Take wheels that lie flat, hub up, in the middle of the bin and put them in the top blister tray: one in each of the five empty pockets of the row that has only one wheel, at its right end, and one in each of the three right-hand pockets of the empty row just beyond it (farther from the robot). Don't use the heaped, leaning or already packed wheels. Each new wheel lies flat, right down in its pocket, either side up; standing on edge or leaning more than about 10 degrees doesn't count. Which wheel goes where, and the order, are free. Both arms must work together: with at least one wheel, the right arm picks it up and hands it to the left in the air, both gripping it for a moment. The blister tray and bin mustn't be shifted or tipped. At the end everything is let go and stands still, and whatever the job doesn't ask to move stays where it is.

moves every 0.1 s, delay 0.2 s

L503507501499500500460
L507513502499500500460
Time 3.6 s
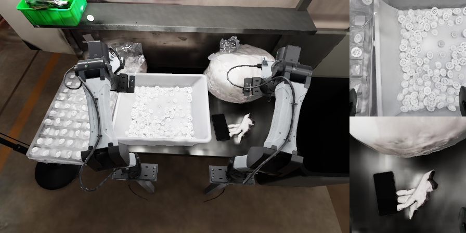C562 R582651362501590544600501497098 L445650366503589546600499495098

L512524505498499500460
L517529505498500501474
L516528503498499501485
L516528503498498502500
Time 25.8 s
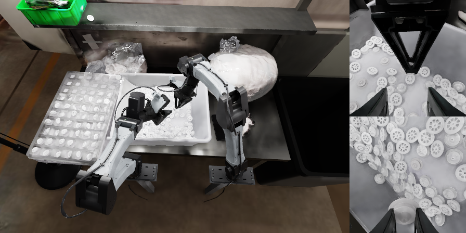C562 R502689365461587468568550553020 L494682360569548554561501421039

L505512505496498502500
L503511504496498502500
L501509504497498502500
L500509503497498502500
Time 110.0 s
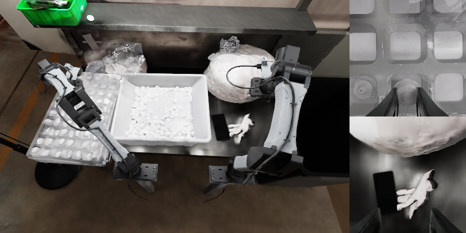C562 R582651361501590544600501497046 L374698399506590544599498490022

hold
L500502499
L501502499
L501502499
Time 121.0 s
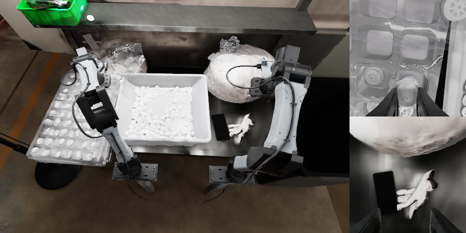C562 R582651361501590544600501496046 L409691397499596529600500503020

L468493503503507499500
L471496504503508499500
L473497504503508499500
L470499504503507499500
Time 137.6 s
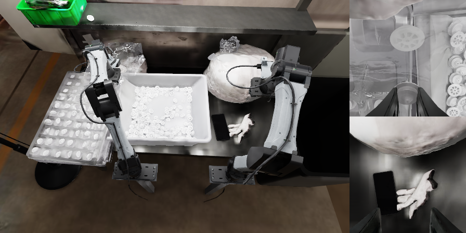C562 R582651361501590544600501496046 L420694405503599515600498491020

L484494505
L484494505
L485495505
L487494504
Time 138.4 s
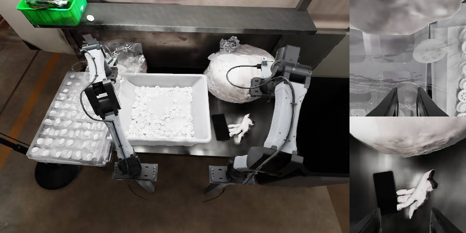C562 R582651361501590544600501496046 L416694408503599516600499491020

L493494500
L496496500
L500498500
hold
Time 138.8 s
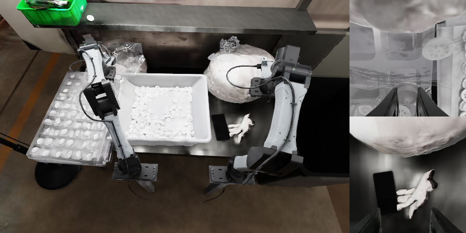C562 R582651361501590544600501496046 L414693408502598517600499491020

hold
hold
L499502500503500500500
L498504499505500499500
L498505495507500499500
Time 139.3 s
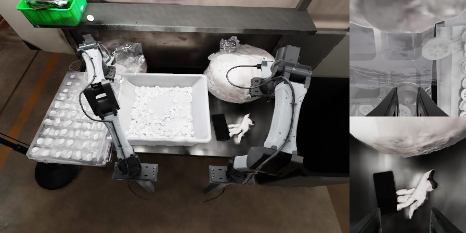C562 R582651361501590544600501496046 L413693408503598518600499491020

L498498493510500499500
L500492493510501499500
L501493493508501499500
L502499495505501500500
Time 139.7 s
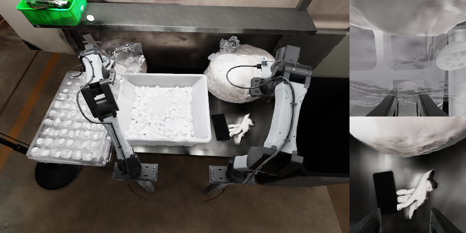C562 R582651361501590544600501496046 L412699408504597524600499491020

L503503495
L503499496
L503493496
L502489498
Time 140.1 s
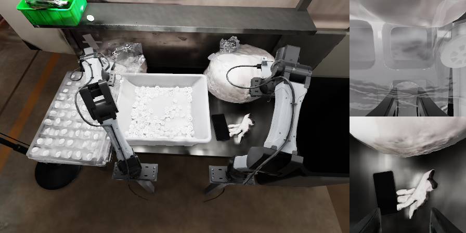C562 R582651361501590544600501496046 L412701408504596527600498490020

L502489498
L502489498503500501514
L502489498503500501506
L502490498
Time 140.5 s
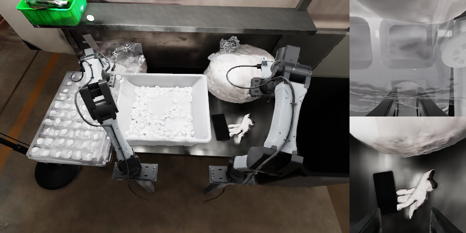C562 R582651361501590544600501496046 L412702407505596527600498490022

L501494499
hold
L501502500
L501502500
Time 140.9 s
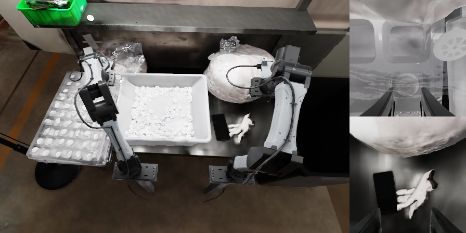C562 R582651361501590544600501496046 L412699407503595530600499490026

L501494500501500500500
L501486500503500501500
L501474500506500502500
L501464499509500503500
L515469498507504502500
L528478497504509501500
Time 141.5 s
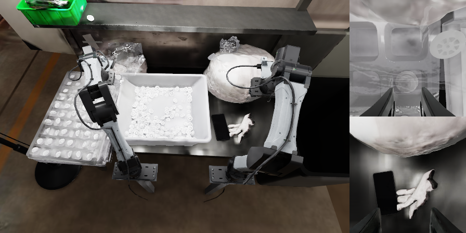C562 R582651361501590544600501496046 L412695407502594533600501490026

L539492496500513500500
L549501496498516500500
L551504494497517500500
L549504493498516500500
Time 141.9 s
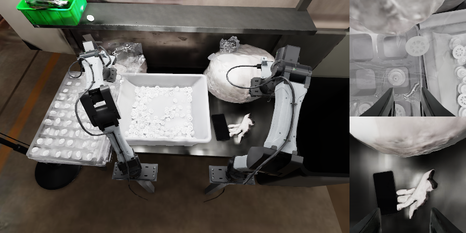C562 R582651361501590544600501496046 L419687406503592538598504483026

L547503494498515500500
L547504494498515500500
L535503497499511500500
L535504496499510500507
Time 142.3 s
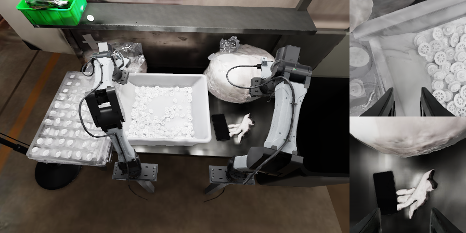C562 R582651361501590544600501496046 L435689404509593535594503467026

L538505496499510501507
L545505495499511501500
L536504496500509501500
L533505496500508501500
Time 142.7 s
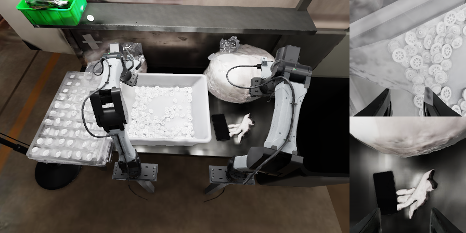C562 R582651361501590544600501496046 L447690403514594532590502456032

L535506495499508501500
L543507494498510501500
L533505495499507501500
L532507496499507501500
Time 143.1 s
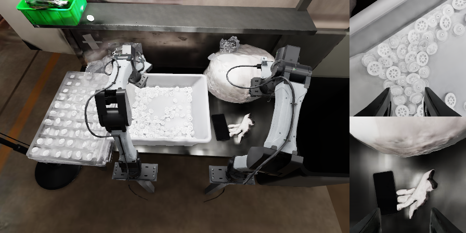C562 R582651361501590544600501496046 L459692402517594530584501446032

L534509495498508501500
L542509494498511501500
L534510496498508501500
L533513497497508502500
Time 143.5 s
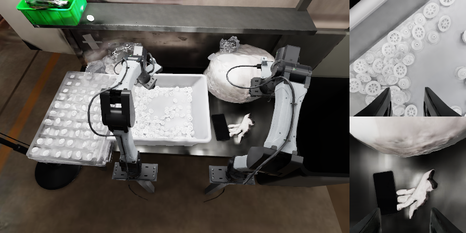C562 R582651361501590544600501496046 L470693401520594528578501438032

L536516497496508502500
L543518496496510502500
L534515499497507502500
L533513502498507501500
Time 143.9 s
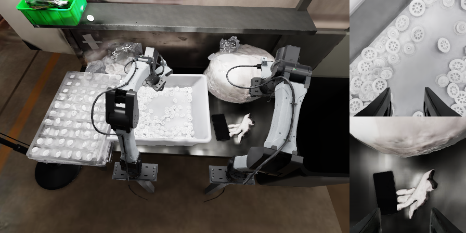C562 R582651361501590544600501496046 L482695399523594524571501429033

L536513504499508501500
L544517502499510501500
L535515501499508501500
L532521502499506501500
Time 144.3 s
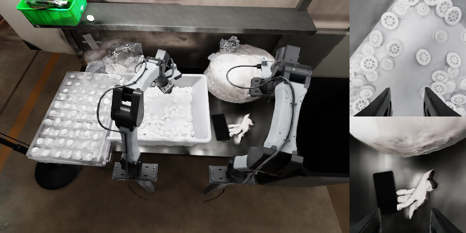C562 R582651361501590544600501496046 L493698397525595520563499423033

L531526503499505501500
L534532501498505501500
L527528499497503502500
L519527499498501502500
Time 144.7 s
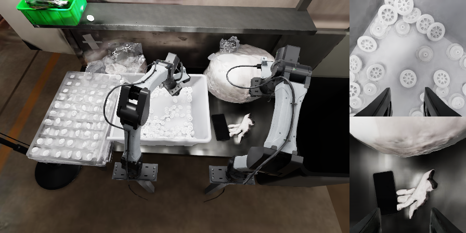C562 R582651361501590544600501496046 L503703397527595518557500418033

L514526500
L511529498498499502500
L508534493495499504500
L506532493495499504500
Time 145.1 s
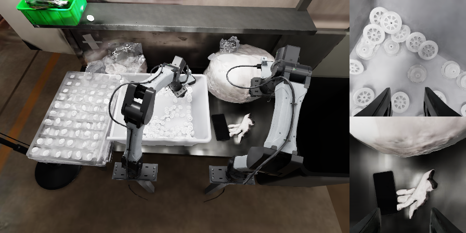C562 R582651361501590544600501496046 L510708398529594520554501416033

L504529494496499504500
L502526495496499504500
L501526496496499504500
L501527496497499504500
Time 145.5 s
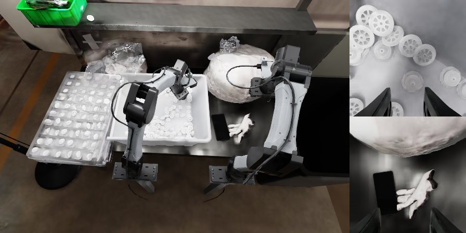C562 R582651361501590544600501496046 L511712397529594518554500416033

L501527495497499504500
L500525494496499504500
L500522495496499504500
L500519496496499504500
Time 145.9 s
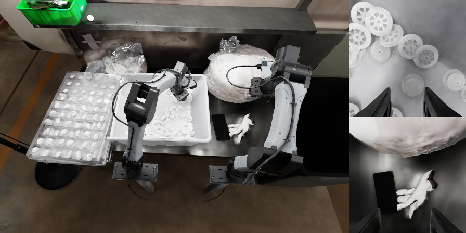C562 R582651361501590544600501496046 L512715397529594519555500416033

L501518496497499504500
L501518497497499504500
L501514497498499503500
L500507499
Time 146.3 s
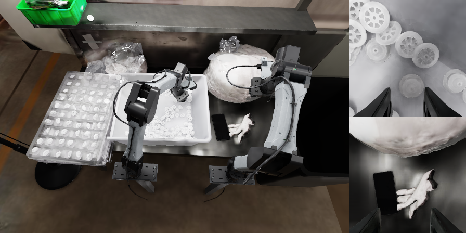C562 R582651361501590544600501496046 L512717397528595517555499416033

hold
hold
hold
hold
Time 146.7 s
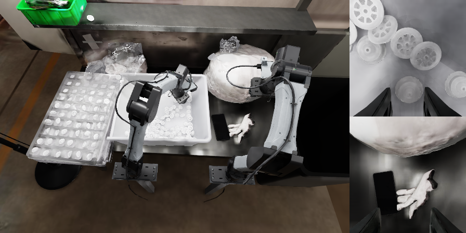C562 R582651361501590544600501496046 L512720396526595516556499417033

L500503499
L501505498
L500505498
L500503498
L500502499
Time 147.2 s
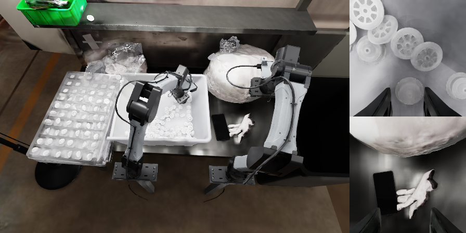C562 R582651361501590544600501496046 L512721396526595517556499417033

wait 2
L500502500
L500503500
L500502500
hold
L500500500500501500495
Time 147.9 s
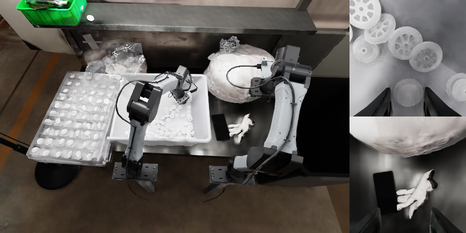C562 R582651361501590544600501496046 L512721396526595516556499417033

L500500500500501500495
L500500500500501500492
L500500500500501500492
L500500500500501500492
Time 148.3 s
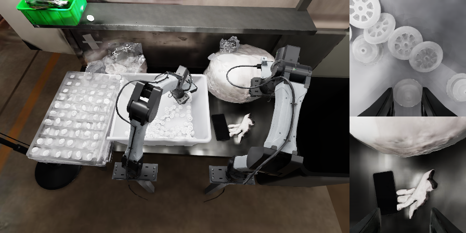C562 R582651361501590544600501496046 L512722396525595516556499417027

L500500500500501500492
L499500500500500500492
L499500500500500500492
L499500500500500500495
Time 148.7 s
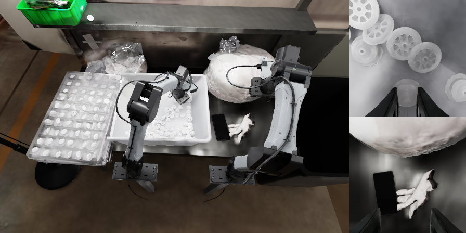C562 R582651361501590544600501496046 L512722396526595516555499417020

L499500500500500500495
L499500500500500500506
hold
hold
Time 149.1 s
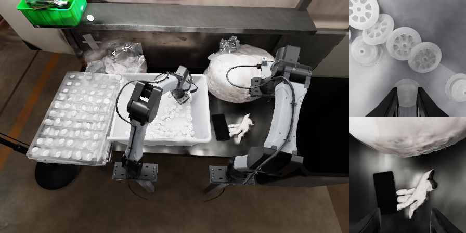C562 R582651361501590544600501496046 L512722396526595516555499417020

hold
L500493501501500499500
L501486502503500498500
L499470505507499496500
L498455507510498494500
L485450509509495494500
L473451512508492495500
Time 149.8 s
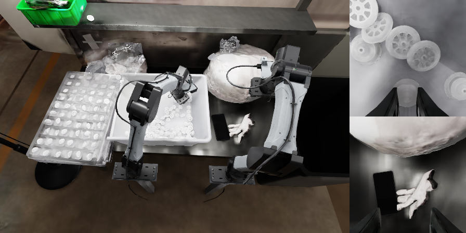C562 R582651361501590544600501496046 L512721395526595517555499417020

L461460512505489497500
L469473507502491498500
L470476505502492498500
L466476504502492498500
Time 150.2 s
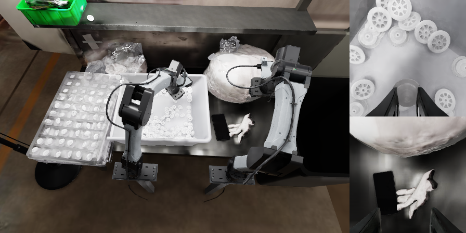C562 R582651361501590544600501496046 L504711398527593524561502421020

L457472506502490498500
L468473506503492497500
L470473505503493497500
L468475503502492498500
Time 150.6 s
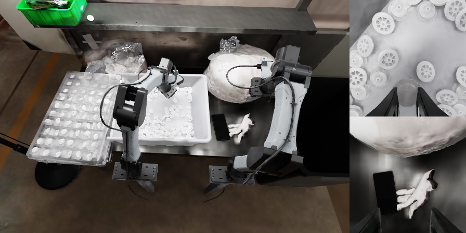C562 R582651361501590544600501496046 L493708399524594525568502427020

L460474504501490498500
L470475504503493497500
L471473506504493497500
L469471506504493497500
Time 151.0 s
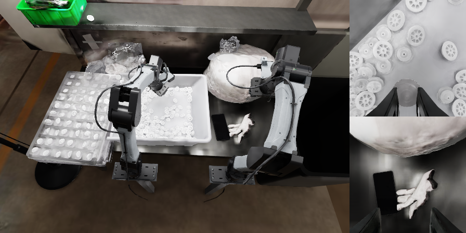C562 R582651361501590544600501496046 L481705399521594525575501434020

L461469506503491498500
L472470508505493498500
L473466511506493497500
L469464512507492497500
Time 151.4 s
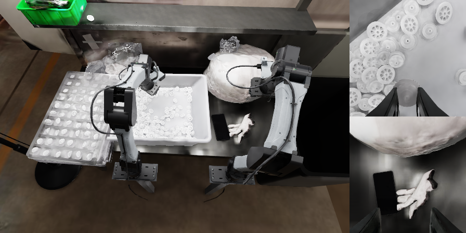C562 R582651361501590544600501496046 L470704399519595524580499441020

L460462514507490498500
L471466512507493498500
L472466511507494498500
L468468510506494498500
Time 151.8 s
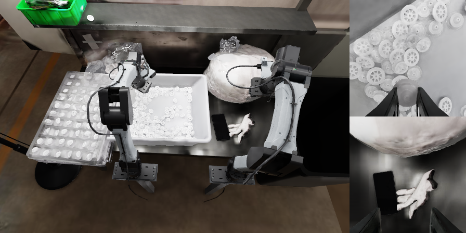C562 R582651361501590544600501496046 L459701400517595525586498448020

L459467511506492499500
L470472511506494499500
L471476510504494499500
L468479509503493499500
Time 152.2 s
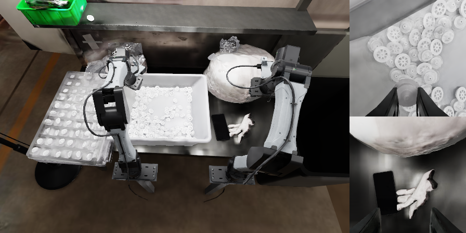C562 R582651361501590544600501496046 L448696401514595527590499455020

L458480511503491499500
L468484509503493499500
L469486509502493499500
L466486509502492499500
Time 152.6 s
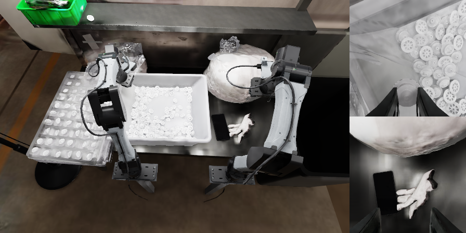C562 R582651361501590544600501496046 L437692402512595528593500463020

L457486511502490499500
L467487508503492499500
L468489508503492499500
L466490509502492499500
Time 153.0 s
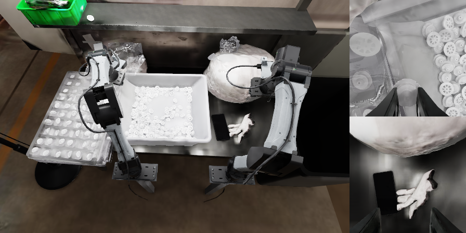C562 R582651361501590544600501496046 L426692403509596528596499472020

L457491510502489500500
L466492508502491500500
L468494506502492500500
L468495507502492500500
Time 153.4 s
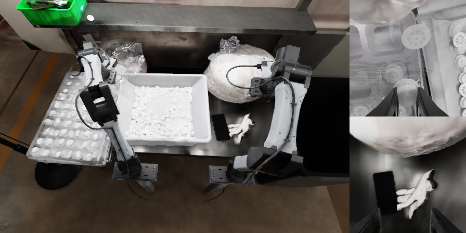C562 R582651361501590544600501496046 L415692405507596528598499480020

L465497506502491500500
L474497504502492500500
L482499503502495500500
L487500504502497501500
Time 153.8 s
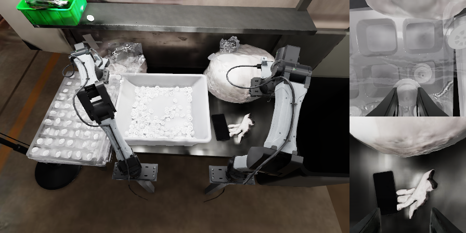C562 R582651361501590544600501496046 L406694406506596528599498487020

L486502505503497501500
L486503505503497501500
L488503502
L491505500
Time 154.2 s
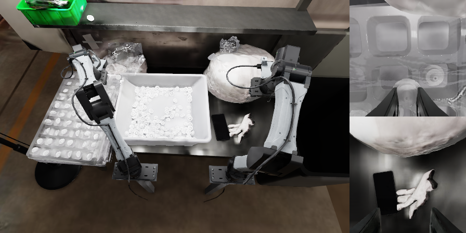C562 R582651361501590544600501496046 L403696407505596529599499488020

L493508499
L493509500
L493509500
L493506500
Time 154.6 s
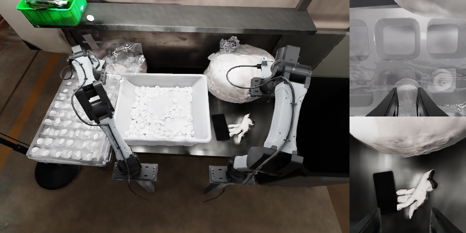C562 R582651361501590544600501496046 L402697408504595530599499489020

L494504499
L495501499
L495500499
L495500499
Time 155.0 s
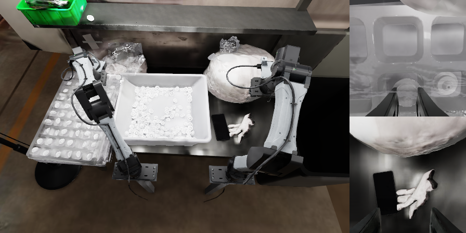C562 R582651361501590544600501496046 L401699408504595530599499489020

L495500499
L495500499
L497500499
hold
hold
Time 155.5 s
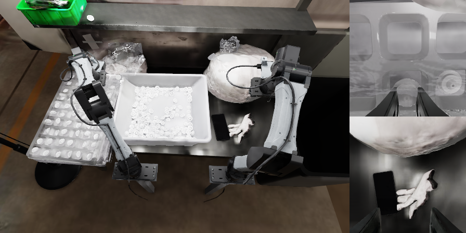C562 R582651361501590544600501496046 L400699407504595530600499490020

hold
hold
L501500501500501499514
L501500501500500499506
hold
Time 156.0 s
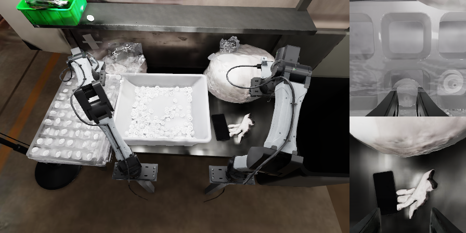C562 R582651361501590544600501496046 L400699407504595530600499491022

L500497501
L500496501
L500496501
L500496501
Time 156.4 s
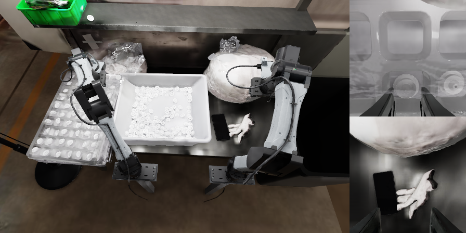C562 R582651361501590544600501496046 L400700407504596529600498490026

L500488500502500501500
L500481500504500502500
L500470500507500504500
L500458500510500505500
L509456496510495505500
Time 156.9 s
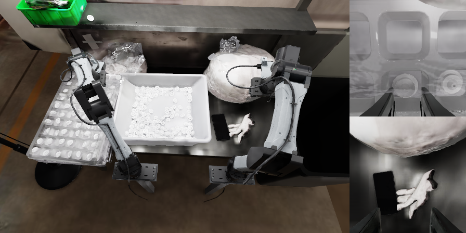C562 R582651361501590544600501496046 L400700407505595529600498490026

L518461493508489504500
L532476487504485502500
L541488485501483501500
L547493484500483500500
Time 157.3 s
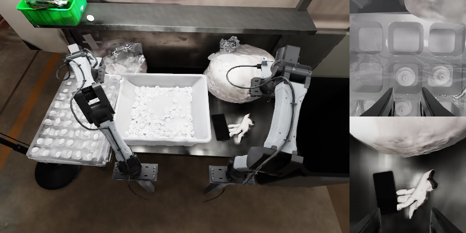C562 R582651361501590544600501496046 L401690406500593537600502496026

L531492487500486501500
L528491487501483502500
L530493485501480502500
L532494485500481502500
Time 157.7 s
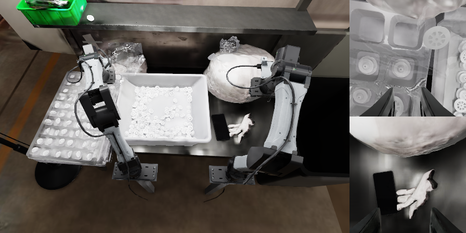C562 R582651361501590544600501496046 L414690403498593536600500506026

L534494485501480502500
L533495484501478502500
L533496483501478502500
L534497483502477503507
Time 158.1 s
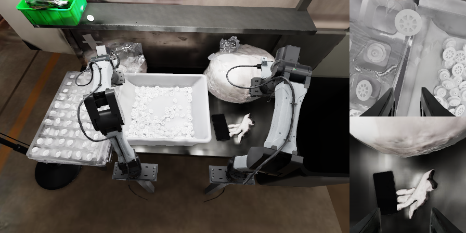C562 R582651361501590544600501496046 L426690400493594533597499524026

L534498481502477503507
L535499481502477503500
L534499480502477502500
L534501479501477502500
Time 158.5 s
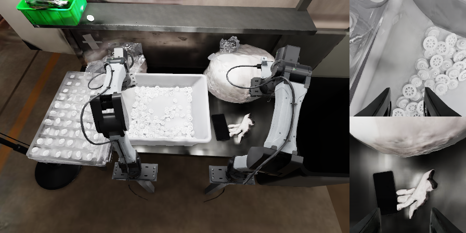C562 R582651361501590544600501496046 L439691396487595530592500540032

L534502478502476503500
L524500483503481503500
L524500483503480503500
L525501482502479503500
